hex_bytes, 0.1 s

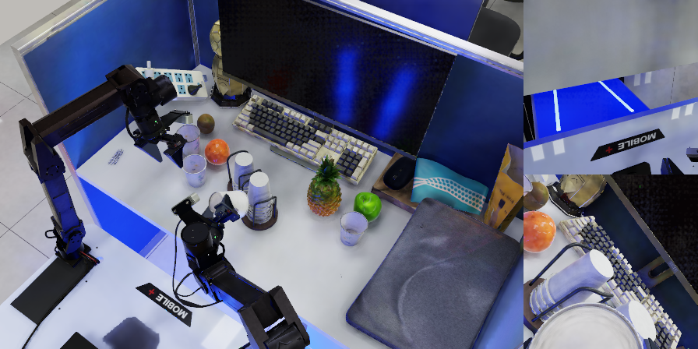R -103 1038 711, 14 16 98, 70 -71 2, 55. L -232 1010 820, 31 91 -26, 73 -41 -55, 82. Camera 1241, 0 79 61, 100 0 0

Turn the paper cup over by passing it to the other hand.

820773840802935623664828886824800800800122
